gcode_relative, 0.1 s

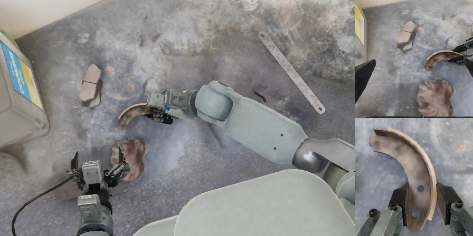R 393 69 15, 25 55 -80, 91 -41 1, 31. L 289 209 223, 79 -13 -60, -15 -99 2, 101. Camera 102 62 1456, 17 -5 -98, -27 -96 0

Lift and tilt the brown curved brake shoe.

T1 G91 G1 X0.0 Y0.0 Z0.0 A0.0 B0.0 C0.0 S0.0
T2 G91 G1 X0.0 Y0.0 Z0.0 A0.0 B0.0 C0.0 S97.6
